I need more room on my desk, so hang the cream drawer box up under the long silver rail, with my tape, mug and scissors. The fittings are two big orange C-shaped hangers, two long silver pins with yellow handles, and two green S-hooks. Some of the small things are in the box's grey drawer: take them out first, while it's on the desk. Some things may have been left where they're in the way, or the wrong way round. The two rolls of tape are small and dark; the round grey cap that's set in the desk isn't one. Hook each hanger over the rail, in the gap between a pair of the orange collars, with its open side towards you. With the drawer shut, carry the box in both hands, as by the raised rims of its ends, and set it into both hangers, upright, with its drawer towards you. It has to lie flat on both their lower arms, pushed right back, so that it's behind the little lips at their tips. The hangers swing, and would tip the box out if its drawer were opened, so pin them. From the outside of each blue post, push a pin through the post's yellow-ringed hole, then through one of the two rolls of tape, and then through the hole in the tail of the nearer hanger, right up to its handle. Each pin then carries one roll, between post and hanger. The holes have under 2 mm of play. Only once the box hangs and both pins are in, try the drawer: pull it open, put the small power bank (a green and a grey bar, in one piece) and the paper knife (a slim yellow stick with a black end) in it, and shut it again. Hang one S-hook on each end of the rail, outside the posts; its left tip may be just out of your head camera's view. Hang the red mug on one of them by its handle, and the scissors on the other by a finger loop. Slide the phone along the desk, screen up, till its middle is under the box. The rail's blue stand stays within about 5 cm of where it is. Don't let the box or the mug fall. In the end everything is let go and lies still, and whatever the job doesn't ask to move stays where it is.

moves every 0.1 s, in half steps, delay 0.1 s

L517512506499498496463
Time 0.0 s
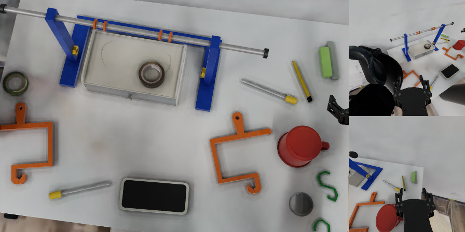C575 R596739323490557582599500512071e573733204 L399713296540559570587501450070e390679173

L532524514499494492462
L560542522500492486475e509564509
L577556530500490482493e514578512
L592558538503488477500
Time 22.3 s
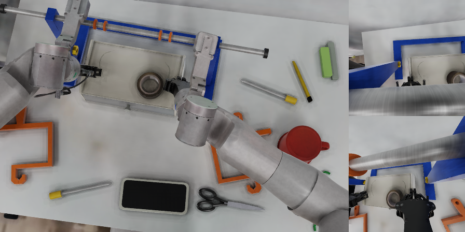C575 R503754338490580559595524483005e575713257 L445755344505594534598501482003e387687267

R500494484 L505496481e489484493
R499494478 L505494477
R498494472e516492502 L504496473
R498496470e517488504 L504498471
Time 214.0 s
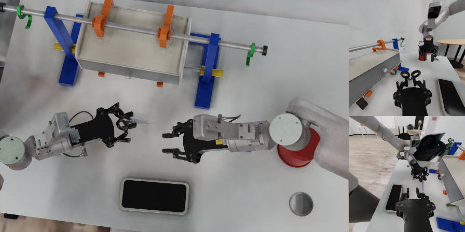C575 R494735294411546501499496600023e611670253 L473744313592514536536502407019e377698231

R492558416496504486500 L400492562489452534490
R492568398496502484500 L401494560489452534490e484348547
R491572394494504483500 L402492562489452534490e511330581
R491570394494504483500 L398488567489452536490
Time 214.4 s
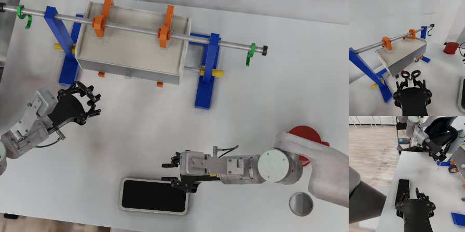C575 R493747279417556505503496600021e613674249 L451743329566537566569506428019e371670236

R491568394494502483500e496548488 L407492569487452538490e525406551
R491558404494500485500e494550489 L410486565491454534490e516450530
R489548417492502489500 L412484567492456531490
R489536437495500493500 L427486558493462525490
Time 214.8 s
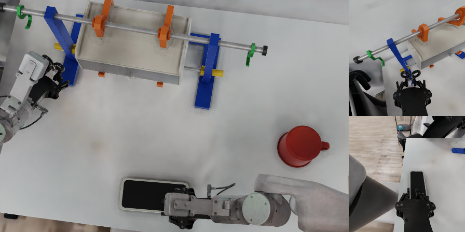C575 R493761262426567506506498600021e612681248 L429742343526556579587521456019e374653244

R491526447497500494500 L439484553495468521490
R494512471 L455492537496476515490e513498533
R496502482 L468494529498482512490e510504525
R497500494 L482498515499490506490
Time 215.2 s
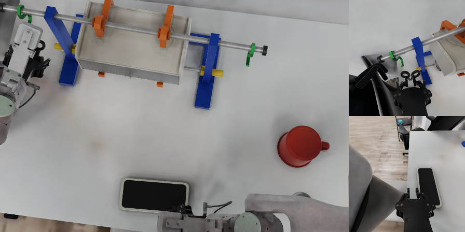C575 R492766254429570506507499600021e611685248 L416740352500561579591532475019e376652250

R497498494 L499496506
R497498496
R499498496 L500496502
R499498496 L501496504
R497498496 L501496504
R497498496 L500496502
R499498496 L500496502
R499498496 L500496502
R497498496 L501496504
R497498496 L501496504
R497498496 L500496502
R499498496 L500496502
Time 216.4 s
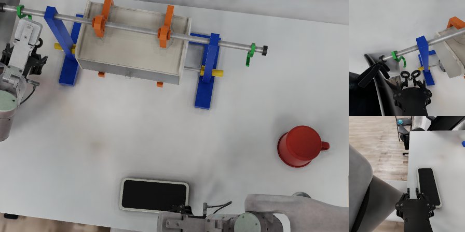C575 R492766254429570506507499600021e611685248 L415740353497562578591534477019e377652252

R499498496 L498496502
R497498496 L499496510498496502490
L499498518497492505490
L504498526499496504490
L505502524e504514518
L502502516e496522503
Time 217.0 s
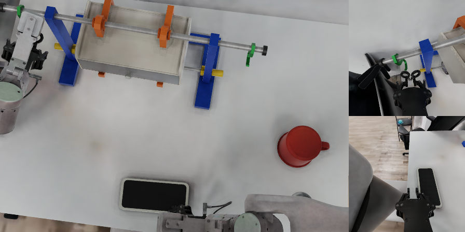C575 R492766254429570506507499600021e611685248 L415740356493563577591535480019e380651256

L502504514
L502504516
L504500518
L504502516e499518504
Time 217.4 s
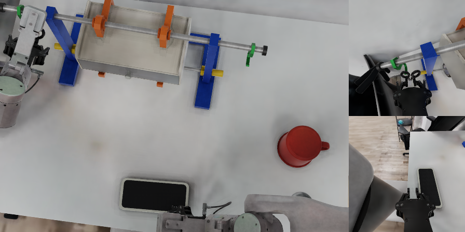C575 R492766254428570505507499600021e611685248 L415741359493564577592535480019e380653258

L504502516e496522503
L502506512
L501504510
L503502510
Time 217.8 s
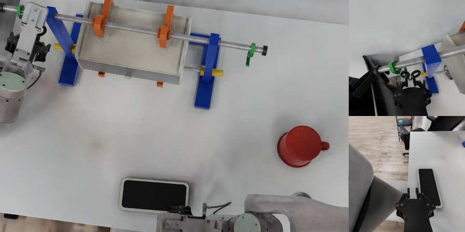C575 R492766254428570505507499600021e611685248 L416743361493564577592535480019e380655259

L504500512
L504498512e498516500
L504496512e495520497
L501498508
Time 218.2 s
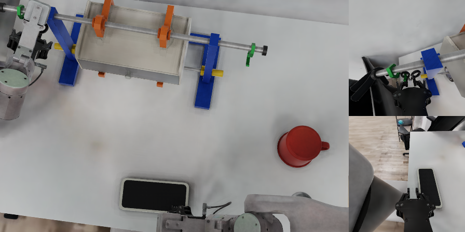C575 R492766254428570505507499600021e611685248 L416743363493563577591535480019e381657261

L501498506
L501500504
L500504502
L500504502
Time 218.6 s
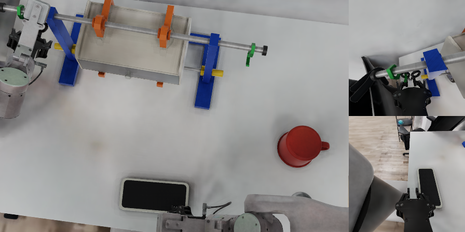C575 R492766254428570505507499600021e611685248 L416744364493564577592535480019e381658261

L500504502
L500506502e498512498
L500506502e496514499
L496506501
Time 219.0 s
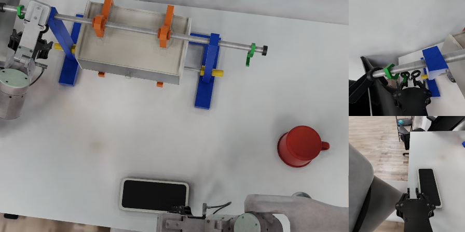C575 R492766254428570505507499600021e611685248 L416745364493563577591535480019e381659261

hold
hold
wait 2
R500512500 L500498502502500500514
R500524500498498500500 L500498502500500500514
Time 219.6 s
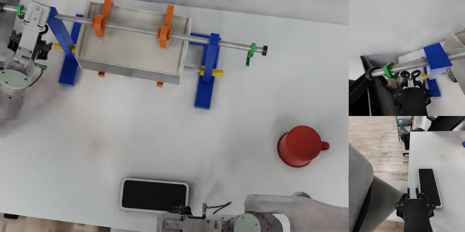C575 R492766254428569505507499600021e610686248 L416746364493563577592535480019e380660260

R501532504 L501492494500500500511
R499532510 L502486486
R500520516500504500507 L502484484
R499508524500506500507 L502486484
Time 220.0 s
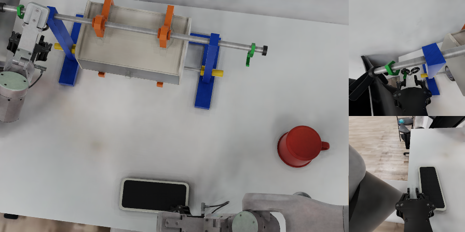C575 R491771254428569504506500600022e609688249 L416744362493563577592535480031e379660258

R494500531500512502505 L503480477
R491500534502516502500 L504472469
R487500534502520502508 L505472465503502495500
R485500536501524504508e494532487 L507476463505504491500
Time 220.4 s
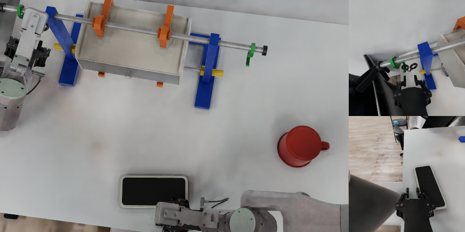C575 R490771260428569511515500599028e608690249 L416740357493563577592535480031e376662251

R476500548501532506520e488544484 L509486450508510483500
R471504556501540504516 L514488442513516474500
R467502557501540504517 L509492436512514470500
R465500555501538506510 L508490438512512472500
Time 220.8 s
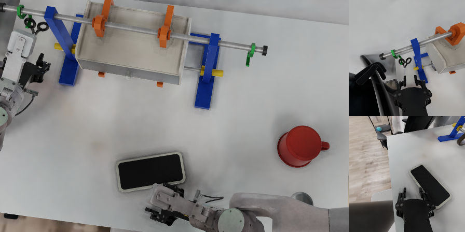C575 R485771271431567529539500592049e604698247 L419737346510557581593524472031e370670233

R466502557503536506513 L506490453509510479500
R464504560503536506509 L503494465506506483500
R468502561503534506507e450556489 L502494484505502491500
R470502561503530504500e450552487 L499500494
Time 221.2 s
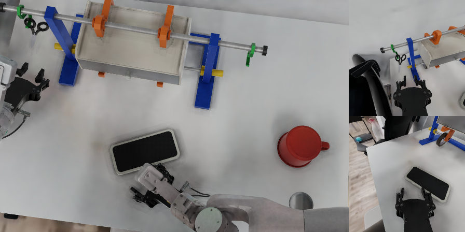C575 R479771283440563548562500578063e595709247 L421735338523550584593513467031e371679216

R476504562501530504500
R478502564501530504500
R481502567503530504500
R481500567505528503500
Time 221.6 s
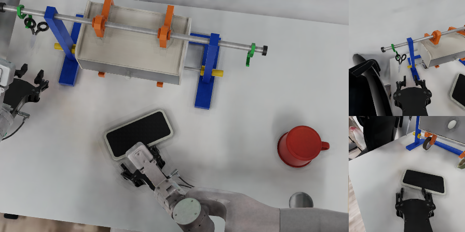C575 R474771296450561561578500563065e585717246 L420735337523549584594512467031e371679215

R485502569505526503500
R485502569503526504500e443526494
R489502570502526502500e443524494
R489502566502524502500
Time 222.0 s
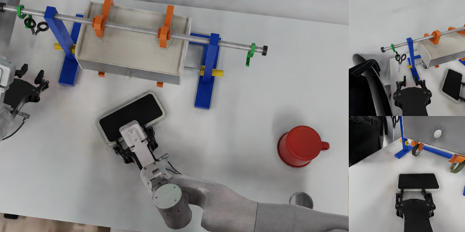C575 R471771310461558572588500547065e574722246 L421735337523549584594512467031e371679215

R491502570504518501500
R494500572504512501500
R498500575506506501500
R498498575506502501500
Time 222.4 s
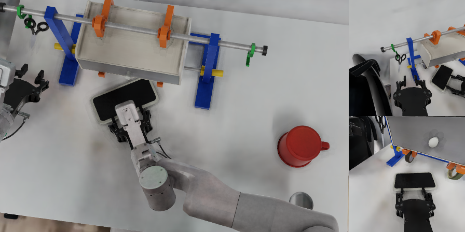C575 R469772323468556576592501538065e565723248 L421735337523549584594512467031e371679215

R503498566
R504496558504502501500e483496510
R505496534e490500501
R508502511
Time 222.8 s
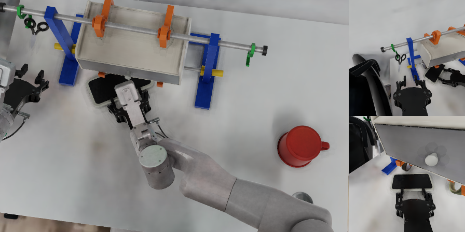C575 R468771335467553578592501538065e561721251 L421735337523549584594512467031e371679215

R505502503
R505502503
R505502503
R505502503
R505502503
R503500504
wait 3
R508486485
R514472468
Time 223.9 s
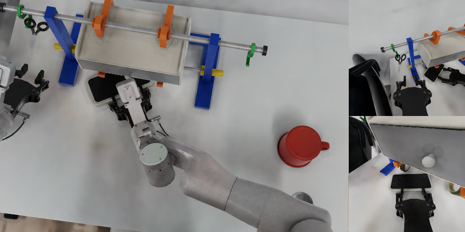C575 R469771335468553578593500537065e562721251 L421735337523549584594512467031e371679215

R524472466499494494469
R532478471499486490469
R558478480499472478480
R576480483500462468495
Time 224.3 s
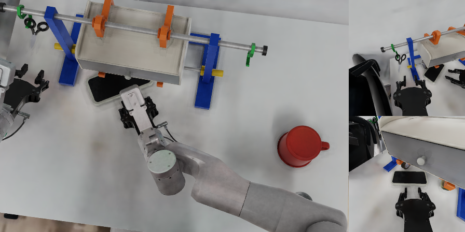C575 R474766329465557575589496545038e571719251 L421735337523549584594512467031e371679215

R601470488501458464500
R613464484497454460500
R627454484496454458500e611402503
R631446486498456460500e602394492
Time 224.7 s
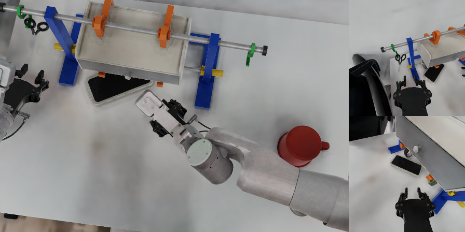C575 R493762323459570559565477573035e592703254 L421735337523549584594512467031e371679215

R633446482495464464500
R635444481495468464500
R633442482496470468500
R633444482494472473500
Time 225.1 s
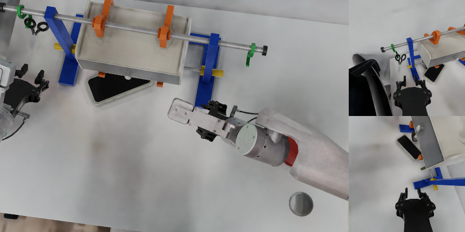C575 R518753316463583542534470589035e609682251 L421735337523549584594512467031e371679215

R633448482493478477500
R635450481493480479500e545436429
R634460477490482483500e540458422
R634470473486486490500
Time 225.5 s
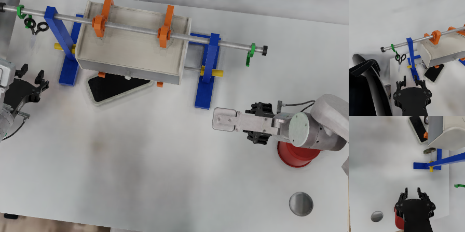C575 R544745310470591528511474596035e619665240 L421735337523549584594512467031e371679215

R636484477485490496500
R636496479484492500500
R629516480483496508500
R617530482482496515500
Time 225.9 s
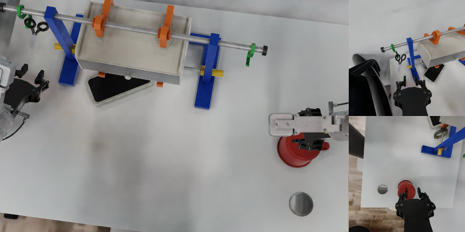C575 R569742304469594513499486599035e624661227 L421735337523549584594512467031e371679215

R599548482482498517500
R583558487482500519500
R559552488486500516500
R541544492489500512500
